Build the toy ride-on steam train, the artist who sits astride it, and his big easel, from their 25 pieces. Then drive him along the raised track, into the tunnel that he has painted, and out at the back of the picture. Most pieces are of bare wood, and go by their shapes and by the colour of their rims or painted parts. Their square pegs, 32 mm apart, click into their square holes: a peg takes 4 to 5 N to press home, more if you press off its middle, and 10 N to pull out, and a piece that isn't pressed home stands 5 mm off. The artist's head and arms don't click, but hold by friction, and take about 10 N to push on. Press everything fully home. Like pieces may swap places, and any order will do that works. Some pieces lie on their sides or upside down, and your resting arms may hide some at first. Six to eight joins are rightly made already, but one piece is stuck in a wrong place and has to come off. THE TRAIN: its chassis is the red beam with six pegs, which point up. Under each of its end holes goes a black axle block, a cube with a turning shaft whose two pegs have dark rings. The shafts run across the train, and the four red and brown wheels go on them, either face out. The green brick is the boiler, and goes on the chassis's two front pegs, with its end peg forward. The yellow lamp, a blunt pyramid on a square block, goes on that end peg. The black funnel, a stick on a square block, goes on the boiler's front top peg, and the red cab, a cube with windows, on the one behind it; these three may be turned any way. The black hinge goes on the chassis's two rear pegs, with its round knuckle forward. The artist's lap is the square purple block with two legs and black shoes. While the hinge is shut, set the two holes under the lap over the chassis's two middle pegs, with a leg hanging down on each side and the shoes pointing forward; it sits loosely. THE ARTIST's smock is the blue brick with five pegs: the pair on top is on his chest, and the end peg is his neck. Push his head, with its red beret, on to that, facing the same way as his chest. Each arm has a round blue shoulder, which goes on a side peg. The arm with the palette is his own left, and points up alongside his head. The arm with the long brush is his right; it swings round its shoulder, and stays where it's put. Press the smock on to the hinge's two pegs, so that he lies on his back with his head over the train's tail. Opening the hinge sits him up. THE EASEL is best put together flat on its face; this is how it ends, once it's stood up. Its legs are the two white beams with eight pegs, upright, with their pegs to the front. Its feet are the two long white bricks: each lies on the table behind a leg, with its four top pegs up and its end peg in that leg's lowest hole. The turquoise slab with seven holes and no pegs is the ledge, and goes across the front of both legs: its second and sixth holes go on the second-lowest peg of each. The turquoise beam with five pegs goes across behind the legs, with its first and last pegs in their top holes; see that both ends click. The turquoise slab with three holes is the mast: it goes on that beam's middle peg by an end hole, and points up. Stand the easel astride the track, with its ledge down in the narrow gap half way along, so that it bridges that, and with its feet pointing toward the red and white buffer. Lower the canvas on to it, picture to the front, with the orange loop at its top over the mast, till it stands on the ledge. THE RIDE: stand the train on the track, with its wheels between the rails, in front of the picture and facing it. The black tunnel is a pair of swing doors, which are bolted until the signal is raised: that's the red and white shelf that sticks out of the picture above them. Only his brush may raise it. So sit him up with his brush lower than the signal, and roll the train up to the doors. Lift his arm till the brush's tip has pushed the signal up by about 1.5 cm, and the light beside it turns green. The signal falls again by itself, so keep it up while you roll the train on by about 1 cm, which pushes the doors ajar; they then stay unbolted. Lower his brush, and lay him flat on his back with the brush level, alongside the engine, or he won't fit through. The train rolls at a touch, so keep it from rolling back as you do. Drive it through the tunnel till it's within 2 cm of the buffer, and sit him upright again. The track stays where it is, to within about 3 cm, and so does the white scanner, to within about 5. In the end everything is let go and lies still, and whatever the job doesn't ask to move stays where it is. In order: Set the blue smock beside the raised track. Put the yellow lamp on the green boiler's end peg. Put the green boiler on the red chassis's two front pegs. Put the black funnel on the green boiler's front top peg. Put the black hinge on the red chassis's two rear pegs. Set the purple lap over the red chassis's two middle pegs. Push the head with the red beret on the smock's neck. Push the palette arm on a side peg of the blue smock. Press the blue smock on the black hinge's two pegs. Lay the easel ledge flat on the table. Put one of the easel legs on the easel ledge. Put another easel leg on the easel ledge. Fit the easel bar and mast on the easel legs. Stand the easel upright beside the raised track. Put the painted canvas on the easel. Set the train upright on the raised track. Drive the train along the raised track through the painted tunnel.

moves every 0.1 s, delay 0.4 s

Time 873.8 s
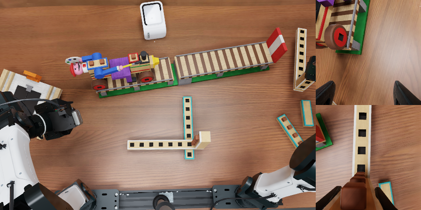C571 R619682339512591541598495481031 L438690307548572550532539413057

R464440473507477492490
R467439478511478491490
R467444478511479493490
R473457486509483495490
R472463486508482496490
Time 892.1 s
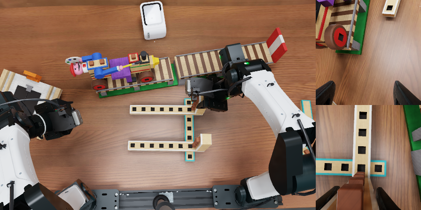C571 R533700319453588500501500600056 L438690307548572550532539413057

R493496502501498502500
R493496502501498502500
R493496502501498503500
R492496502501498503500
R492496502501498503500
R492496502501498503500
R492496502501498503500
R492496502501498503500
R493496502501498503500
R494495503502499502500
R495495503
R496496503
R497496503
R498496503
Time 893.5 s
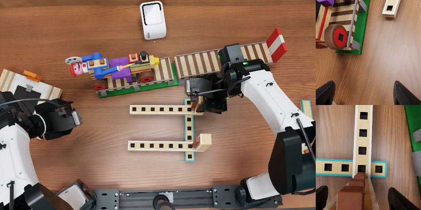C571 R532700319453588499500501600057 L438690307548572550532539413057

R498496503
R498496503
R498496503
R498496503
R498496502
R498496502
R498496502
R498496502
R498496502
R498496502
R499496502
R499497502
R499497502
R499497502
R500497502
R500497502
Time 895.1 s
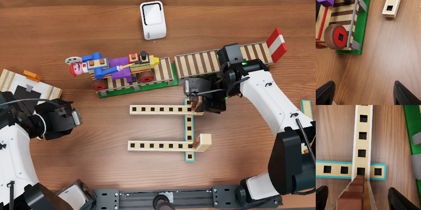C571 R531700319452588500499500600057 L438690307548572550532539413057

R511480501
R521463500500501500500
R529450501
R532445504505500500500
R534468508502504495500
R535494511498509490500
R540514509493514486500
R544523506488517483500
R547525504487519482500
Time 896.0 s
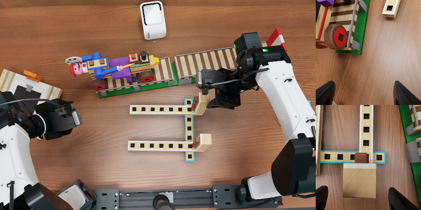C571 R541684320452588499503503600057 L438690307548572550532539413057

R548523504487519482500
R549521502487520481500
R550521501487520481500
R551521498487520480500
R552520496487520480500
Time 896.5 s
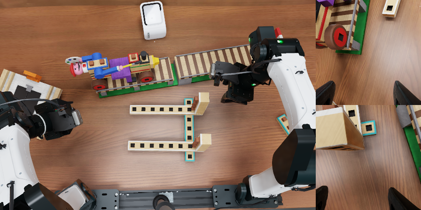C571 R554690324467594498523511597057 L438690307548572550532539413057

R552518494487520480500
R552517493487519480500
R553516491487519479500
R553515489487519479500
R554514487487519479500
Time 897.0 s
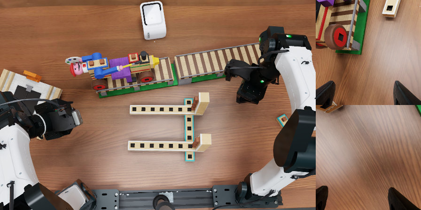C571 R570697325485598489549516586057 L438690307548572550532539413057

R554513485487518478500
R554512483487518478500
R554511482487517478500
R552509481487516478500
R548507481488514479500
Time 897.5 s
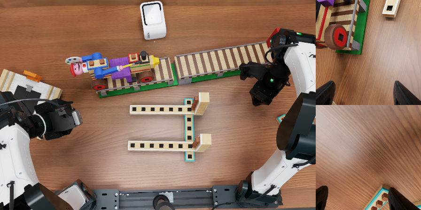C571 R587703323502597477571514569057 L438690307548572550532539413057

R540505483489511482500
R531507485492507487500
R524510486494504490500
R519512486495502493500
R515513483494501495500
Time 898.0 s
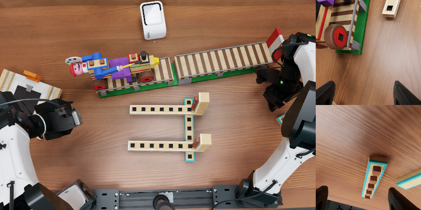C571 R603708318517591463586505551057 L438690307548572550532539413057

R512514480493501497500
R511513481493501497500
R510513482493501497500
R510513482493500497500
R509512482493500497500
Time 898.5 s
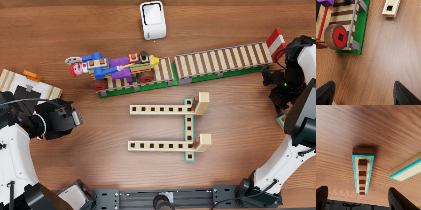C571 R608710317522590463588499548057 L438690307548572550532539413057

R508510483493500498500
R507508485493500498500
R507507486493500498500
R507507486493500498500
R507506486494500498500
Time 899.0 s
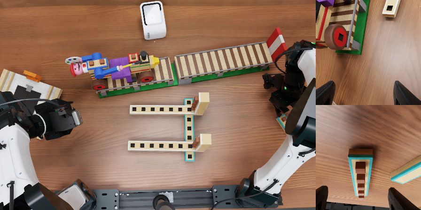C571 R610713316523590462588498547057 L438690307548572550532539413057

R506506487494500498500
R506506487494500498500
R506506487494500498500
R506506487494500498500
R506506487494500498500
R505505489495500499500
R504503493496500499500
R502501496
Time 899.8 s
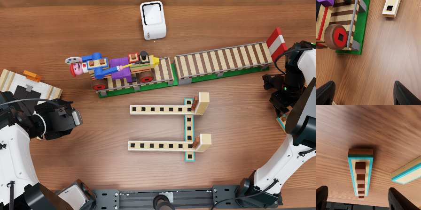C571 R610713315523589461588498547057 L438690307548572550532539413057

R501500497
R500499498
R500499498
R500499498
R500499498
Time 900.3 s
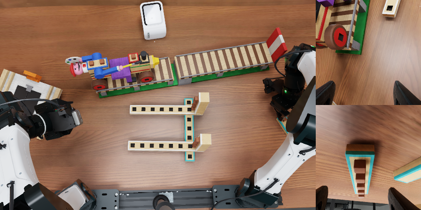C571 R611715313524587458588498547058 L438690307548572550532539413057

R500499498
R500499498
R500500498
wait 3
R502507495
R504514490
R504512492
R503511492
R504512495
R503513494
R503508496
R502507497
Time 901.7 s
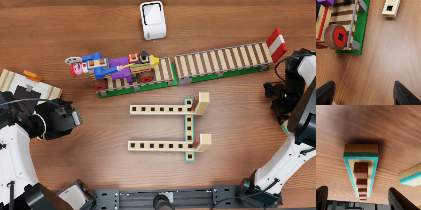C571 R613718310524587456589499545058 L438690307548572550532539413057

R502507498
R502509497
R502509496
R503509496
R502507497
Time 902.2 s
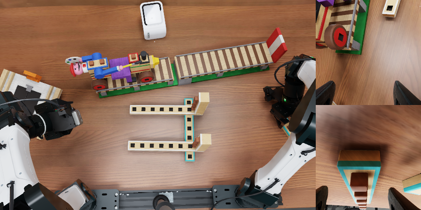C571 R614722308524587456589498545058 L438690307548572550532539413057

R502505499
R501503500
R501502501
R500502501
R500502501
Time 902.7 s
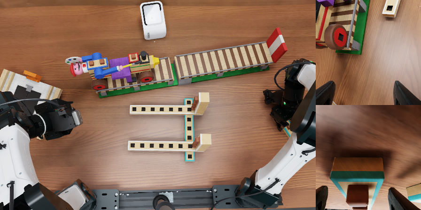C571 R614725306524587456589499545058 L438690307548572550532539413057

R500502501
R500502502
R500502502
R500501501
R500501501500499501460
R500501501500499501460
R500501501501499501463
R500501501501499501470
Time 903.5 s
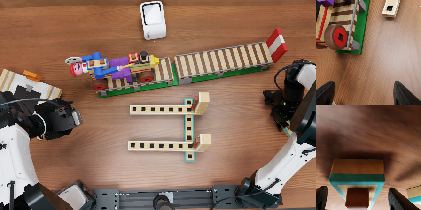C571 R615725306524587456589499546058 L438690307548572550532539413057

R500501501501499501470
R500501501501499501470
hold
hold
hold
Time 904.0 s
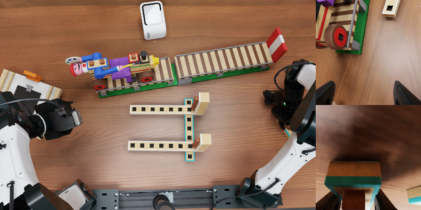C571 R615725306524587456589499546031 L438690307548572550532539413057

hold
R499485500
R499470500
R500471503
R495468522512501498490
R488467535520502498490
R485469533520502499490
R479468538523502500490
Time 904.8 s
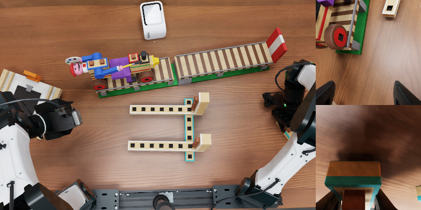C571 R613722303521585452588504547031 L438690307548572550532539413057

R475469540525503502490
R477472535522503502490
R473471534522503503490
R470471534523503505490
R473473530521502504490
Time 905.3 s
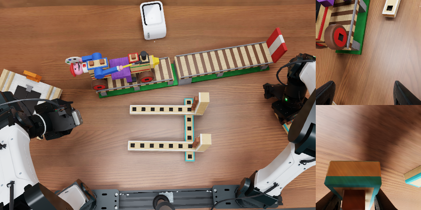C571 R608715311520593469589497546031 L438690307548572550532539413057

R470472528521502506490
R466473527521502507490
R468476523518501507490
R466474523518501509490
R464473524519501510490
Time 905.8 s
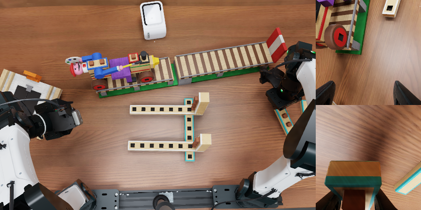C571 R600707322516598492589489544031 L438690307548572550532539413057

R466475521517501509490
R463473520518500511490
R461471520519499512490
R464473517516499511490
R461471516516498512490
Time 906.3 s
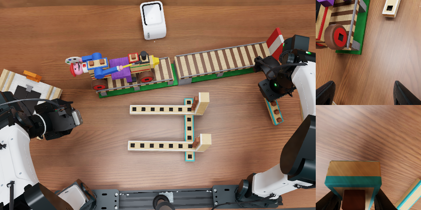C571 R589701331507599514589488543031 L438690307548572550532539413057

R458470516517497513490
R462472513515497512490
R460469512515496514490
R457469512516496515490
R460471509514496514490
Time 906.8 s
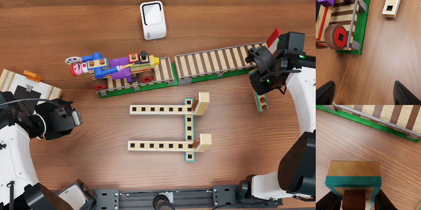C571 R578694338495594533589489544031 L438690307548572550532539413057

R457469506514495515490
R456467506514493516490
R459470504512494515490
R457469501512492516490
R454468499513491517490
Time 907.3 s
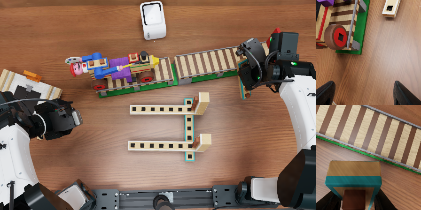C571 R566687343481585548587493548031 L438690307548572550532539413057

R459470498511492515490
R457468495510490516490
R455467493511489516490
R460471492509490514490
R459470488509488515490
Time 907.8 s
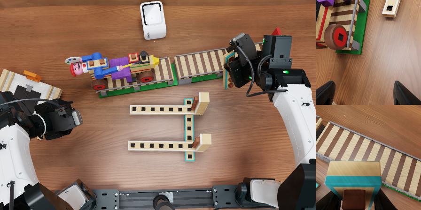C571 R552679345463572558583497556031 L438690307548572550532539413057

R456469487510487516490
R462473486508488514490
R462474482507487515490 L513493503499505496500
R461473481507486515490 L526485506498510492500
R463475481506487514490 L528482509499510491500
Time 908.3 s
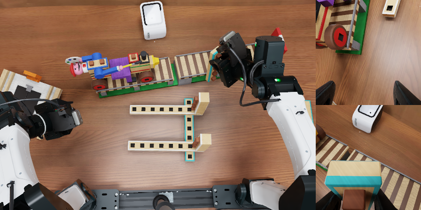C571 R540672345446558562575500566031 L438690307548572550532539413057

R463475477506485513490 L530476511500511489500
R463476474506484513490 L534473509498512487500
R466478474506485512490 L531475510499511488500
R467479472506484512490 L532474509499511488500
R467481469505483512490 L535472507497511488500
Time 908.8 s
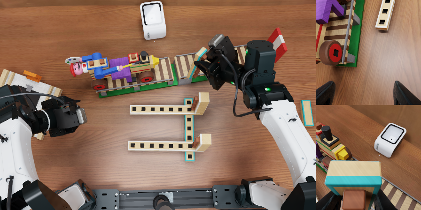C571 R528667341431543558565502576031 L446688308558570541526533409057

R470482470504483511490 L533474507497510488500
R470485466504482511490 L534473505497510488500
R471485464505482511490 L536472503495511487500
R473488464504482510490 L534473503496510488500
R475490462504482509490 L534472503496510488500
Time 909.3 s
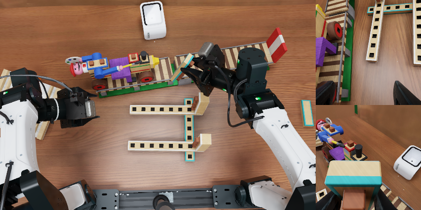C571 R517664333417529547550501587031 L459679309574562526513524404057

R478491462504482508490 L533473500495509489500
R480494462503483507490 L532474500495509489500
R485492470502486506490 L523479501496506491500
R487492472501488505490 L520488503498503493500
R489493474501489505490 L519494503499502495500
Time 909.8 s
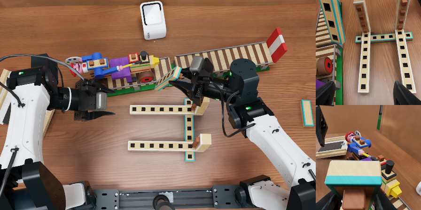C571 R509664323407517532532497595031 L473671309584553508501514401057

R489494474501489505490 L519496502499501496500
R490494477501490504490 L516498500497500497500
R491494479500491503490 L513499498497500497500
R492495481500492503490 L512500496496500497500
R493494482501492503490 L512500495497500497500
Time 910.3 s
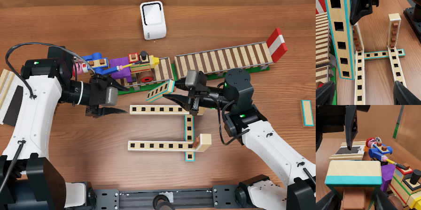C571 R505665315403511521520494598031 L481667309588548501495512401057

R493495483500492503490 L512499495498500498500
R493495483500492503490 L511499495
R494496486499494502490 L508497495
R495497489498495501490 L505497495
R495496492498496501490 L503497495
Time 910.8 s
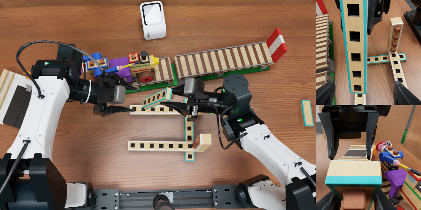C571 R504666310401508514514492599031 L485669310588547499494509401057

R495495492498496501490 L503497495
R495495492498497501490 L503497495
R495495493498497501490 L503497496
R496495493498497501490 L503497496
R496495493498497501490 L503497496
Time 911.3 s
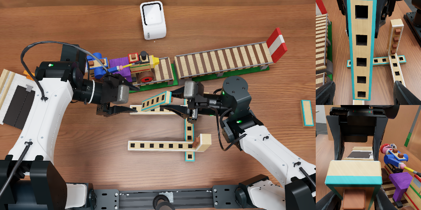C571 R503666309401507512511492599031 L486669310588547499495508400057

R496495493498497501490 L503497496
R496495494498497501490 L503497496
R496495494498497501490 L503497496
R496495493498497501490 L503497497
R496495493498497501490 L502497498
R496495494498497501490 L501499499
R496495494498497501490
R496495494498497501490
R496495493498497501490
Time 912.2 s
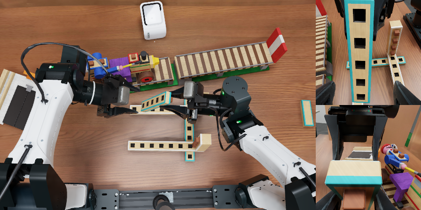C571 R503666309401507511511492599031 L487668309589546499495509401057

R496495493498497501490
R497495494499497501490
R497495495
R497495495
R497495496
R497495496
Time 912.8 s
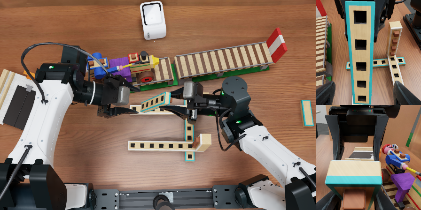C571 R503666308401507511510492599031 L487668309589546499495508400057

R497495496
R497495496
R497495495
R497494496
R498493497
R498493497499499501490
R499494498
R500495500501500501490
R500495500
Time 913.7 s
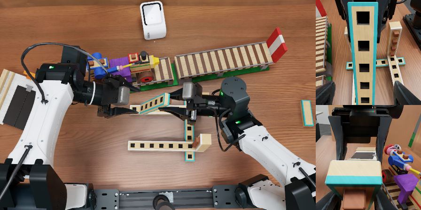C571 R502666307401507509508494599031 L487668309589546499495508400057

R500495500
R500495500
R500495500
R500495500
R500496500
R500496500
R500496500
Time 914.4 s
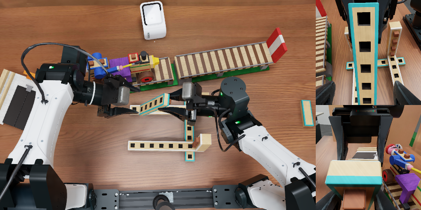C571 R502666307401507509508495600031 L487668309589546499495509400057

R500496500
R500496500
R500496500
R500496500
R500496500
R500497500
R500498501
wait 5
L508504499499500499500
L515508499
L518509496496501499500
L511506496494500499500
L509505498495499500500
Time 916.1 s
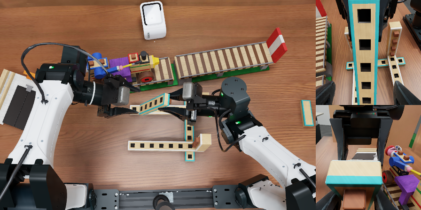C571 R502665307401507509508494599031 L487668309589546500495510401057

L508504500497499500500
L509504498497499500500
L508504498497499500500
L507505498497499500500
L507505499497499501500
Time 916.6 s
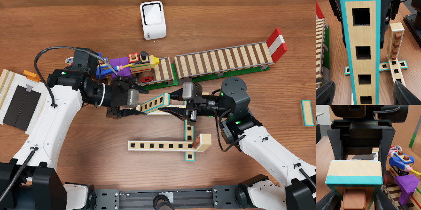C571 R502665307401507509508494599031 L493671308590545498493510401057

L507505499497499501500
L504504500
L501503500
L499503501
L499502501
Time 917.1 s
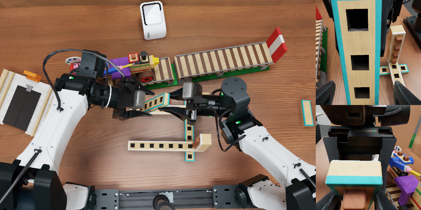C571 R502665307401506509508493599031 L497673308590544497493509401057

L499502501
L499502501
L499502501
L499502501
L499502501
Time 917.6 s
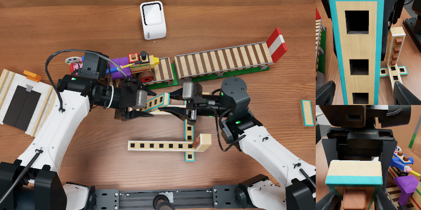C571 R502665307401506509508493599031 L498673308590544497494507400057

L499502501
L499502501
hold
L500501500501499501460
L500501500500500500460
L500500499500500500464
L500500499500500500470
L500500499500500500470
L500500499500500500470
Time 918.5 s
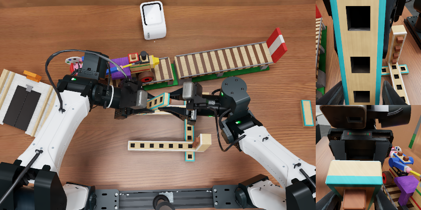C571 R502665307401506509508493599031 L497673308589545498494507400030

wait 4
R500500500500500500528
R500500500500500500528
R500500500500500500523
hold
hold
hold
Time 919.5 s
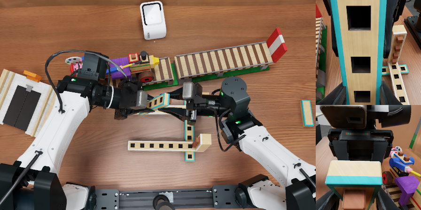C571 R502665307401506508508493599057 L497674308589545498494507400030

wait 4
R513499499
R525497498
R534495494
R535490488504497501500
R531496499503502499500
R527501513503507498500
R522502521504509498500
